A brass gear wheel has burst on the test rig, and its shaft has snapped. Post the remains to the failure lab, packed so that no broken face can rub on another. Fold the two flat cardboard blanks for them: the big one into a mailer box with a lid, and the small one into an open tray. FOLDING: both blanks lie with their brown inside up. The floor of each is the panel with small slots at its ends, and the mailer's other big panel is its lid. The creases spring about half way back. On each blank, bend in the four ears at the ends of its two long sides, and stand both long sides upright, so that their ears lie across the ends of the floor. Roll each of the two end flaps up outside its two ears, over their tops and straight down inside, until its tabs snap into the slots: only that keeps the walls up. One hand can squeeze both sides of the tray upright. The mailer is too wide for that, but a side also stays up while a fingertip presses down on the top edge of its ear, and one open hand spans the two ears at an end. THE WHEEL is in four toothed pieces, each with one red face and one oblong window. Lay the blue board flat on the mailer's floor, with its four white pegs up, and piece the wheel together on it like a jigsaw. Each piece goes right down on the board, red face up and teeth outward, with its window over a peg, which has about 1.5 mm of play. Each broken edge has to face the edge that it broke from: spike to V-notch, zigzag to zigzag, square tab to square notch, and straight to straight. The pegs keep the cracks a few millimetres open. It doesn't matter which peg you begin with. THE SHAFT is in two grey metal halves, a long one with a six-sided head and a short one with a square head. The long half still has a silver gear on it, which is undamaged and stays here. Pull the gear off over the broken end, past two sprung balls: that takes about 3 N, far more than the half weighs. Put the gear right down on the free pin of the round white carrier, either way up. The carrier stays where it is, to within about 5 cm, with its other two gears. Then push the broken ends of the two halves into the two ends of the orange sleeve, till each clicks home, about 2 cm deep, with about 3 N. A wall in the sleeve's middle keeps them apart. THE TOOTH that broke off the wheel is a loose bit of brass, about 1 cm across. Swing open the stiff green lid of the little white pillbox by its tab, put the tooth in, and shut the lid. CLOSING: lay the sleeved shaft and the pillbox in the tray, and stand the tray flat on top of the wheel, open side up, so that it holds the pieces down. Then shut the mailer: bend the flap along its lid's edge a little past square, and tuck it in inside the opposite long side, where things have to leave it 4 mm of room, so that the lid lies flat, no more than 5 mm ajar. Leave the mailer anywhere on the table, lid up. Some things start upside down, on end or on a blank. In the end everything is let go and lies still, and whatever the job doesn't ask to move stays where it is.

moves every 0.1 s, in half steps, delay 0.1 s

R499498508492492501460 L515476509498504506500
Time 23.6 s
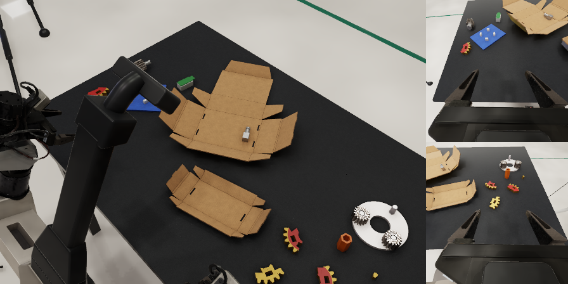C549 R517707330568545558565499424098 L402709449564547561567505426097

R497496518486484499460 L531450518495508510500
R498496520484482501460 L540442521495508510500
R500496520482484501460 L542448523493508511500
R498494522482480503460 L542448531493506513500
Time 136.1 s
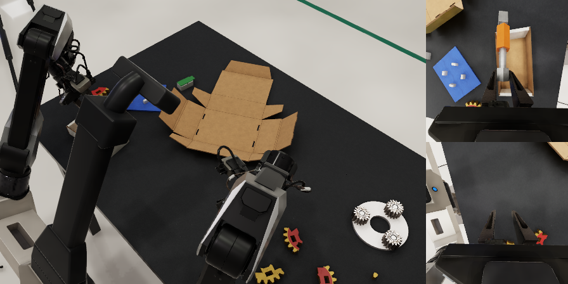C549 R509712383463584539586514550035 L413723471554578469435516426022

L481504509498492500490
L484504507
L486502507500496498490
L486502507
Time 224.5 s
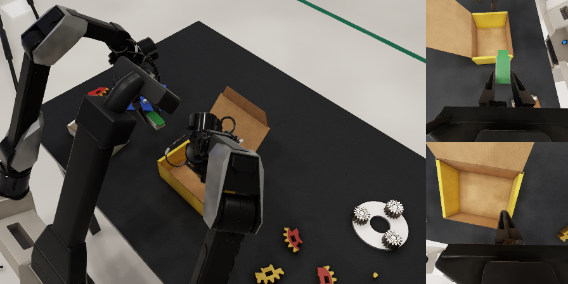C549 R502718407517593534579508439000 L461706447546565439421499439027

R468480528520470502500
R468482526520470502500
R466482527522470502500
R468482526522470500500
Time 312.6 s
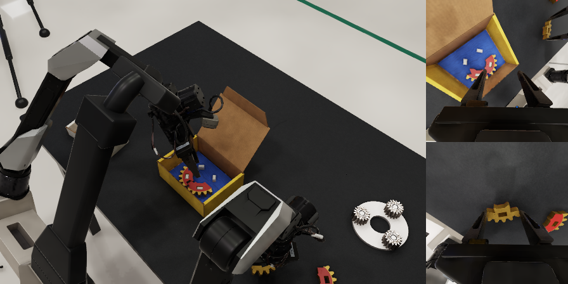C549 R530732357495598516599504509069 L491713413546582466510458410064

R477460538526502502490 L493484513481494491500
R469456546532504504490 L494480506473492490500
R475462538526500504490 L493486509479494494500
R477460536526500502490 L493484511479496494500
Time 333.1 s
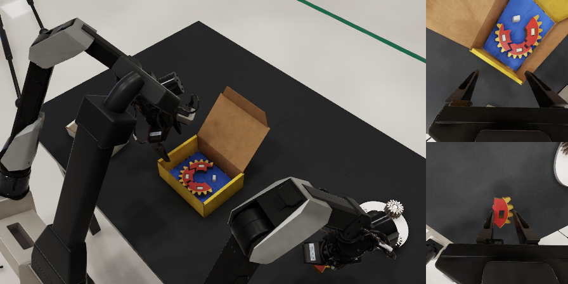C549 R562723356497595530600503503039 L474720438537592490477499403097

R465488545 L446496524500512500500
R450488560 L428498534500510502500
R473488536504498494490 L454494524
R473488536504498494490 L453496522502506498500
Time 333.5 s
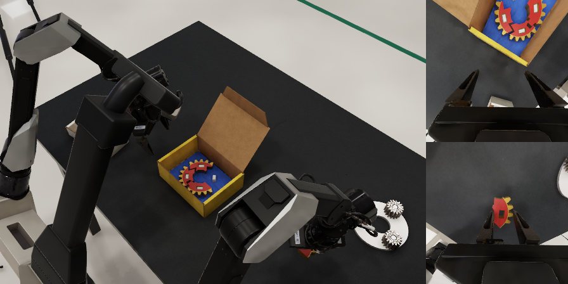C549 R555721364497595530600502503039 L464720442536592487470499405097

R465490545 L444496524500512498500
R450490560 L428498534500510502500
R473490538 L454496524
R473490538 L453496522502504500500
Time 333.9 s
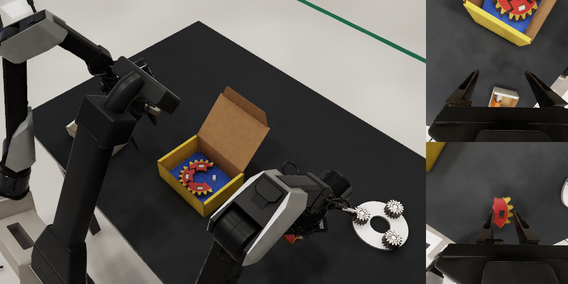C549 R547721372498596529600501503039 L453720447536592485463499407097

R465492547 L442498524500510500500
R452490560 L428498532500510500500
R473492538 L453498522
R475494540 L453502522502502502500
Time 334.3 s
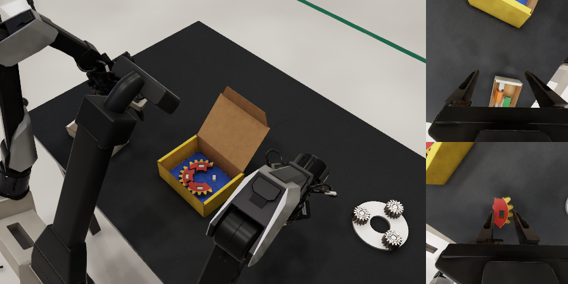C549 R539721381498596529600501503039 L443720451535592482456499410097

R468496549 L444506524500510500500
R453496562 L430510529500510500500
R473496540 L453506522
R473496540 L455514519500502502500
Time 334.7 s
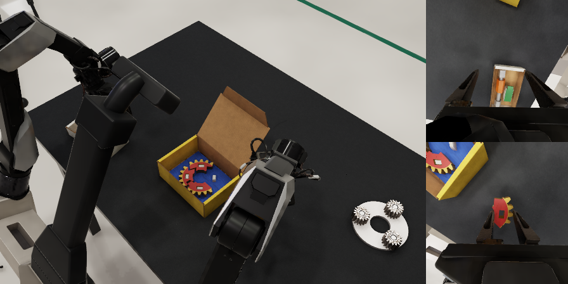C549 R532721388499596529600500503039 L434721455535591479450500414097

R466496549 L446520522500510500500
R451496562 L432528527498508504500
R473500540 L455522517
R473500540502498498490 L457524517496502502500
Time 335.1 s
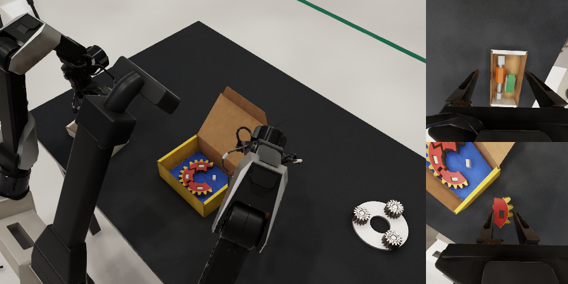C549 R524720398499595530600500504039 L423724460533592478444501417097

R466498549 L447528520496510500500
R449496562 L434536525496506502500
R471500540 L457526515
R471502542 L480514505494496502500
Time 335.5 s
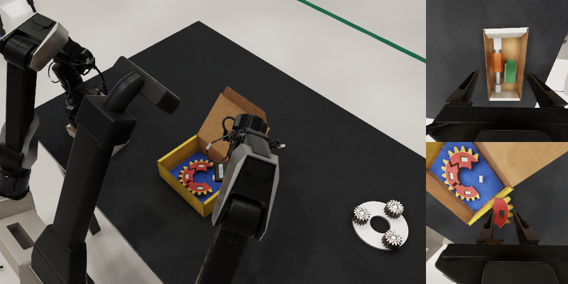C549 R516720406500595530600499504039 L413728464532592476438501421097

R466500551 L496504500
R451498564
R469502540
R476518534
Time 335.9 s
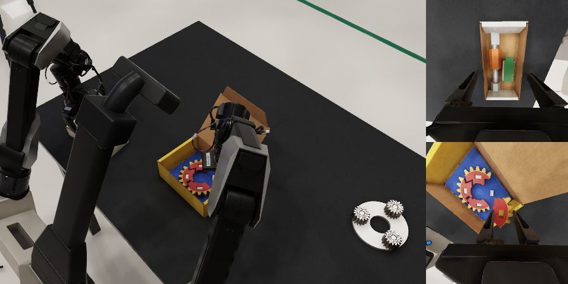C549 R508720415500595530600499504039 L412729464532591475439499421097

R478524534
R475526538
R478524532
R490516521
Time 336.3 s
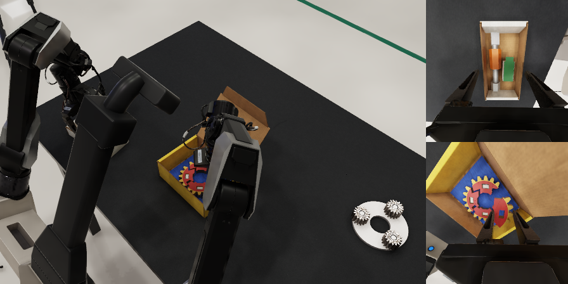C549 R504724420500595530600499505039 L412729464532591474439499421097

R499514512
R505514508
R506516504
R506514502
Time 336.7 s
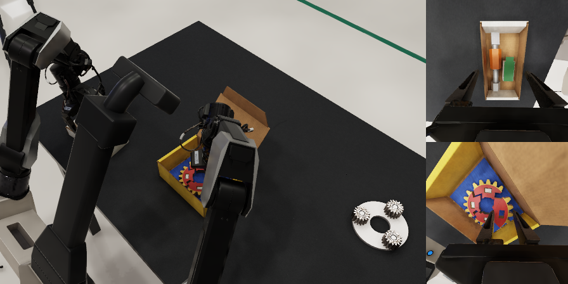C549 R502728422500595530600499505039 L412729464532591474439499421097

R506512504
R504510504
R504510506
R504508504
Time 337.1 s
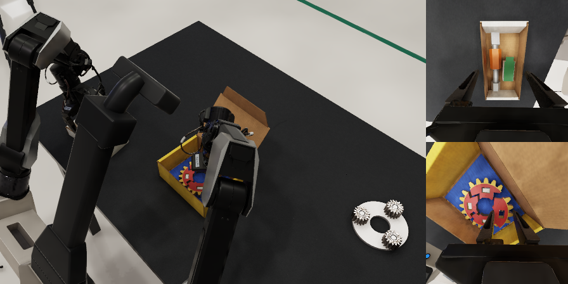C549 R502731422501596529600498504039 L412729464532591474439499421097

R504502504
R504498504
R504496506
R504496506
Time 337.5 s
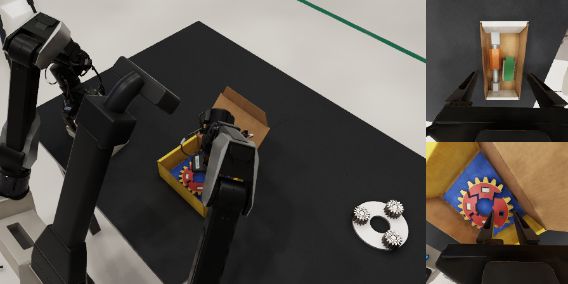C549 R502732421501596529600498504039 L412729464532591474439499421097

R504496506
R504496504
R504496502
R502496502
hold
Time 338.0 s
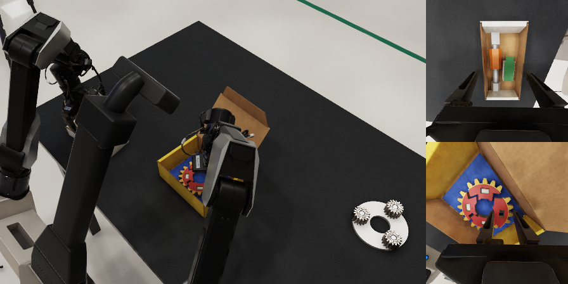C549 R503732422501595530600498504039 L412729464532591474439499421097

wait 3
R502502502
R504506504498502498490
R502510502
R498516500
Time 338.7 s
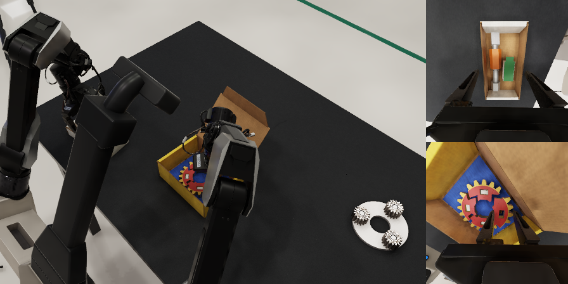C549 R503732423501595530600498504039 L412729464532591474439499421097

R498518498
R500520498
R500520500
R500522500
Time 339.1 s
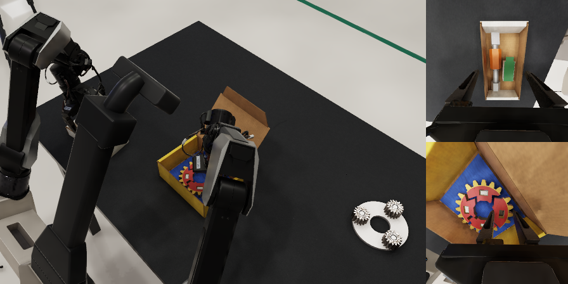C549 R503734423501595530600498503039 L412729464532591474439499421097

R498520498
R500516498
R500510500
R500506500
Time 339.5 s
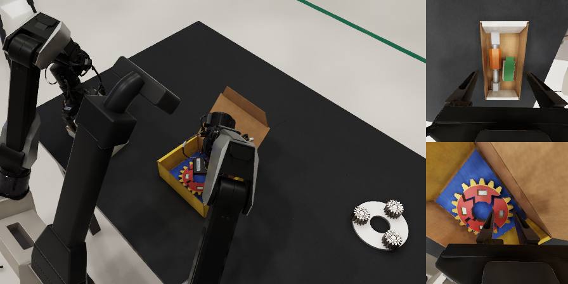C549 R503736422501595530600498503039 L412729464532591474439499421097

R500506500
R500506500
R500504500
hold
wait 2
